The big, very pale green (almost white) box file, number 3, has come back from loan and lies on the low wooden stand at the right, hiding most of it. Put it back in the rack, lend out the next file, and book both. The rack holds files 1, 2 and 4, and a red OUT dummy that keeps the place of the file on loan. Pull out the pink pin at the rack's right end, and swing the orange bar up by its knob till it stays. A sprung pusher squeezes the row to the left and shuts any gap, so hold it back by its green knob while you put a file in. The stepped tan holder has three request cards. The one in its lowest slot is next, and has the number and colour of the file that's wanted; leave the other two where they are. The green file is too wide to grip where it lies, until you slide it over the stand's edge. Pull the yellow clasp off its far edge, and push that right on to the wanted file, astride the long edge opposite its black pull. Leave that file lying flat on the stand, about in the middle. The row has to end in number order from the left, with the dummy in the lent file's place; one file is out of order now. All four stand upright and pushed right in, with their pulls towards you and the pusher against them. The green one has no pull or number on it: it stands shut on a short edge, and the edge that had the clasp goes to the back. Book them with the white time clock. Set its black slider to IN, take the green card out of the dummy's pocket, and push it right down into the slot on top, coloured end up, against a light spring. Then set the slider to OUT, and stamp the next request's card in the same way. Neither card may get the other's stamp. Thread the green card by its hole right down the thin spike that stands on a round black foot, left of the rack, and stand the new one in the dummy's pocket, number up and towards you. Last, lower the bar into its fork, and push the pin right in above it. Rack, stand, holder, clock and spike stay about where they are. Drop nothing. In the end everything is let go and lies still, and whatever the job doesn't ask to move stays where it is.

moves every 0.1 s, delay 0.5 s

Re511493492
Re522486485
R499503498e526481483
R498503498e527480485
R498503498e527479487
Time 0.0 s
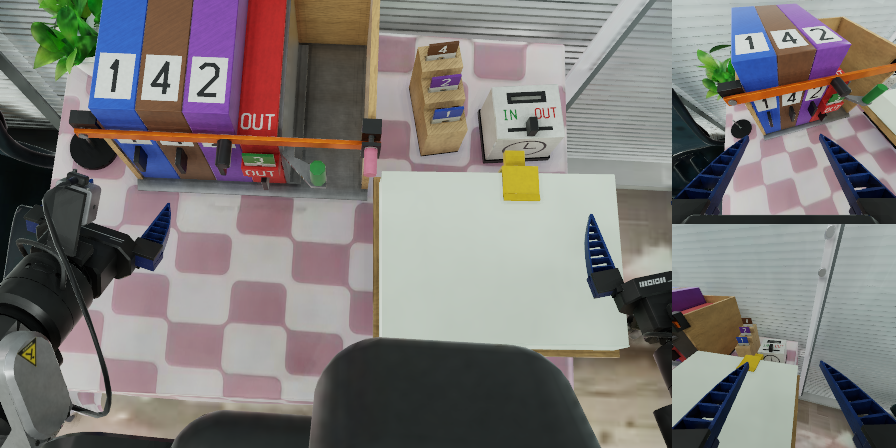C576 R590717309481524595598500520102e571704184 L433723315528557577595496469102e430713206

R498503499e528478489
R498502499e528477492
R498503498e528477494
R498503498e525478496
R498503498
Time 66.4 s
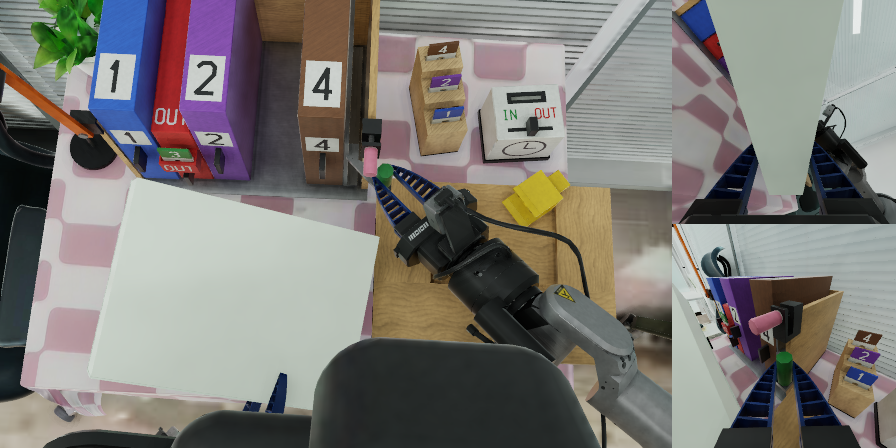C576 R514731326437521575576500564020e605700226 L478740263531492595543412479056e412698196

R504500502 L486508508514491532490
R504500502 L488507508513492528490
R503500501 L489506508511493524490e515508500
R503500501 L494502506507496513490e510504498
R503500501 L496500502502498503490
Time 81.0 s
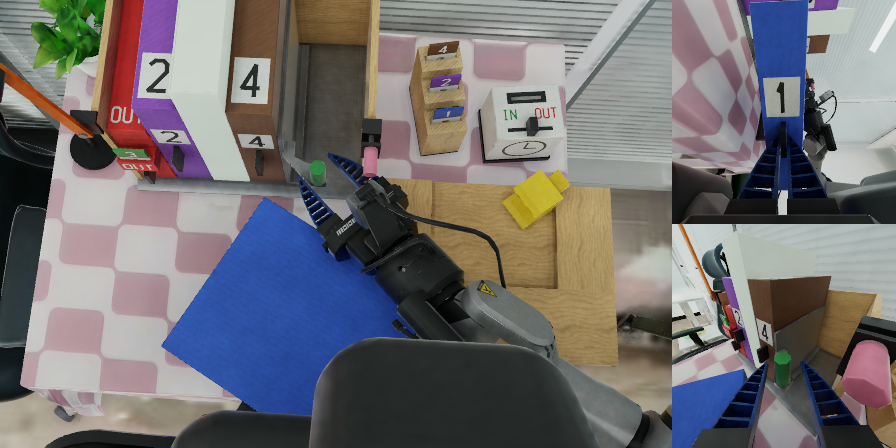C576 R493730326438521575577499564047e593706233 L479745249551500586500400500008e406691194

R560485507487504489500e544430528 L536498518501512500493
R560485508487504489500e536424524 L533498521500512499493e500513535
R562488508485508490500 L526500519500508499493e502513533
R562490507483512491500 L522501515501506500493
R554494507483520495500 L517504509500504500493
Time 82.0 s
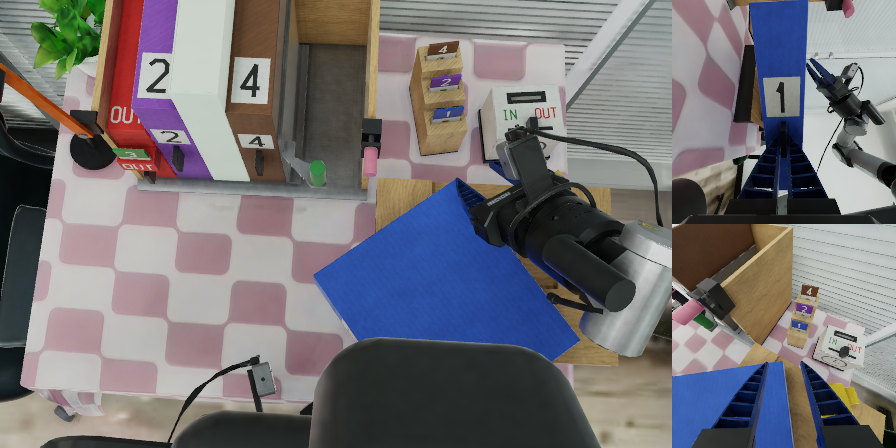C576 R547726324466571562590505543047e624661245 L513747262578500562500400500008e408703214

R515509502488531504500
R514509502487531504500
R515509502487532504500e480512523
R514509502488532504500
R513509501489529504500
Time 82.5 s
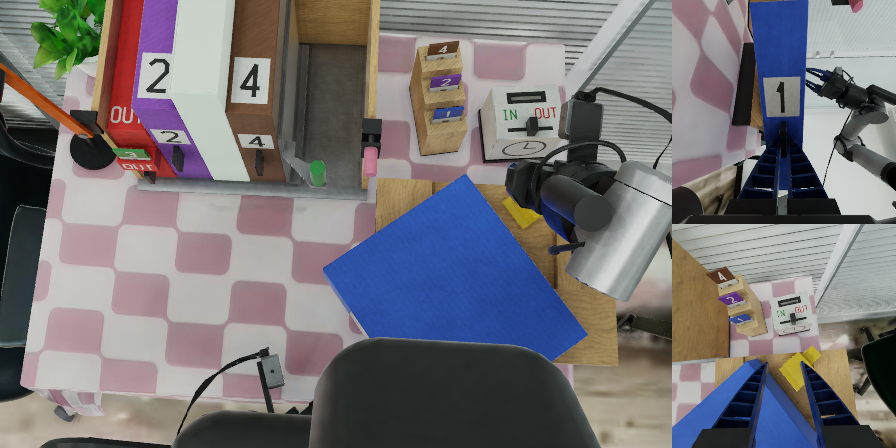C576 R566730326502588547597510477047e618663256 L515748264578500562500400500008e410705217

R512508502490525503500
R506504502494513502500 Le500501507
R499500501499503501500e499494504 Le500501507
R497500500e501494501
hold
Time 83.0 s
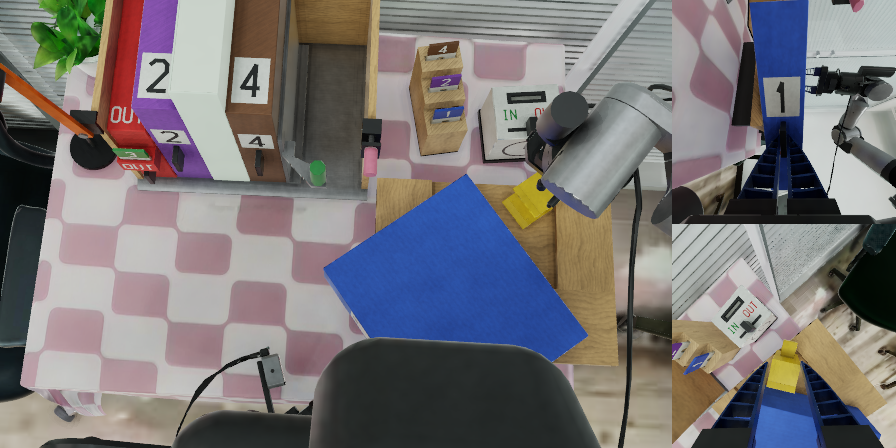C576 R574735326516596521570504429047e610667266 L515748264579500562500400500008e410705219

hold
hold
hold
R500509501
R502518503
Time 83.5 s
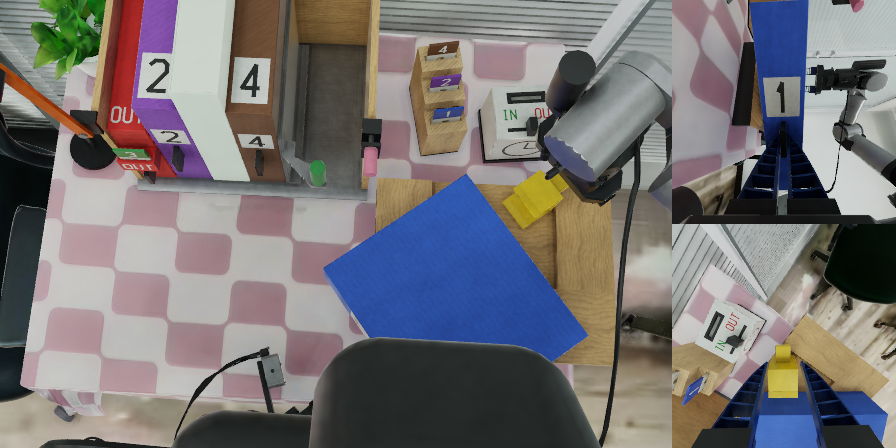C576 R576737327517598512557500418047e607667269 L515748264579500562500400500008e409706220

R504525501499501500500
R504525500
R503525500498501500495e497505501
R503525500499502500495e496505501
R502514500499501500469
R501506499499500500471
R500502499500500500484
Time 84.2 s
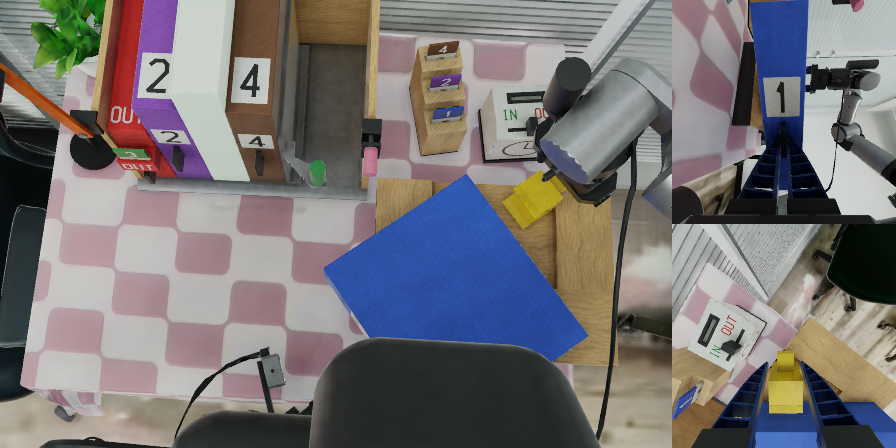C576 R577743328517598513557501418047e606669269 L515748264579500562500400500008e409706220

R500501499500500500486
R500502499500500500486
R500502499500500500486
hold
hold
